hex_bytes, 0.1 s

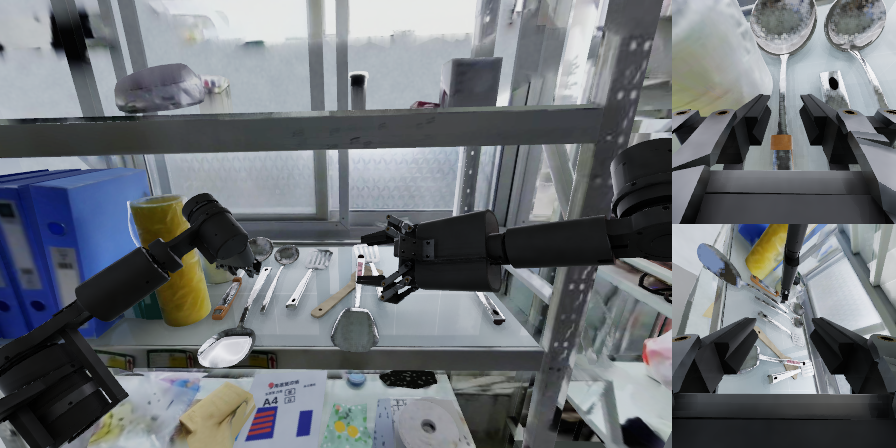R 46 216 442, -68 36 64, 14 -78 60, 56. L -259 369 702, -10 71 70, 99 16 -3, 32. Base. Camera 403, -1 32 95, 100 2 0

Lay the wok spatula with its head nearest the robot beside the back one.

8008008008008008003E98268167B781384B80E924800800800
